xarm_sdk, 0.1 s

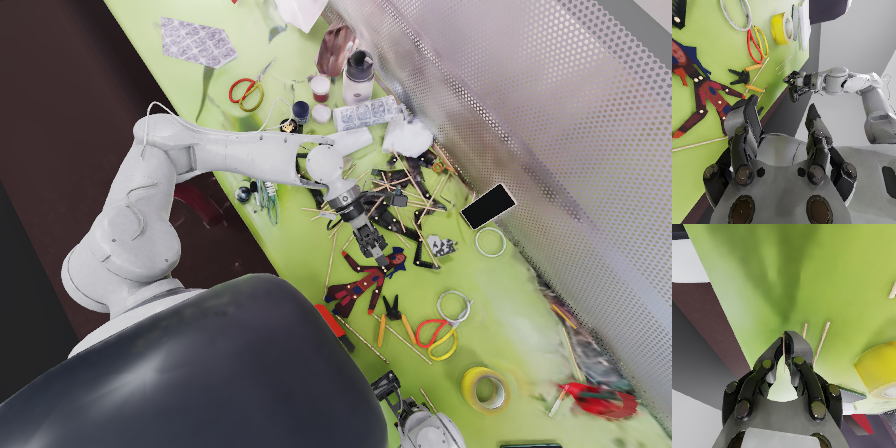R 217 -282 31, 0 2 -100, 100 -2 0, 1. L 357 61 220, 0 -90 -43, -18 -42 89, 60. Camera 199 7 1028, 14 21 -97, 82 -57 0
right.set_servo_cartesian([217.2, -282.4, 30.7, -179.7, -1.0, 89.0])
right.set_gripper_position(10)
left.set_servo_cartesian([357.4, 60.7, 219.7, 115.6, -9.2, -4.5])
left.set_gripper_position(424)

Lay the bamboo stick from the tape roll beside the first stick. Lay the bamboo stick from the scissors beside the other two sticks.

right.set_servo_cartesian([216.1, -281.4, 24.8, -179.8, -1.1, 89.1])
right.set_gripper_position(0)
left.set_servo_cartesian([357.5, 60.7, 219.7, 115.6, -9.2, -4.5])
left.set_gripper_position(422)
